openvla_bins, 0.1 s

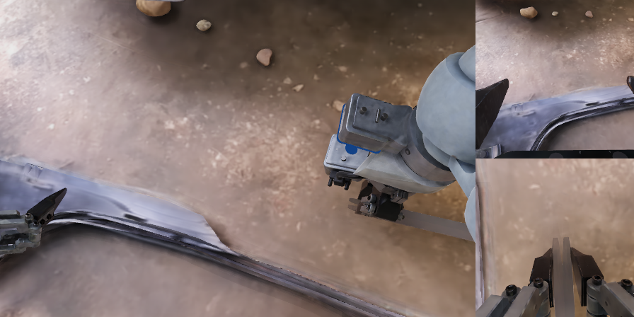R 159 59 736, -12 34 93, 25 -90 36, 18. L -219 11 587, 36 -42 83, 89 41 -18, 101. Camera 765, 0 -41 -91

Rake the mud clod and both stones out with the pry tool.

127 127 127 128 127 128 0 128 128 128 128 128 128 255
